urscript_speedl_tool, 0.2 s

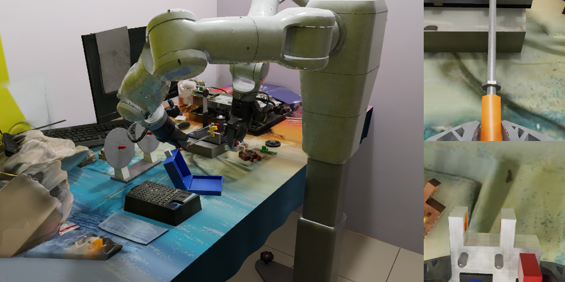R 69 443 1113, -14 99 8, -50 0 -87, 52. L -98 454 1101, 40 75 52, 80 0 -60, 12. Camera 522, 0 36 93, 100 1 0

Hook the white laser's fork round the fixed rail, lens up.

speedl(in_tool([-0.067, -0.131, -0.095, 0.01, 0.15, 0.11]), a=5) # right
rq_move(218) # right
speedl(in_tool([0.000, 0.000, 0.000, 0.00, 0.00, 0.00]), a=5) # left
rq_move(255) # left
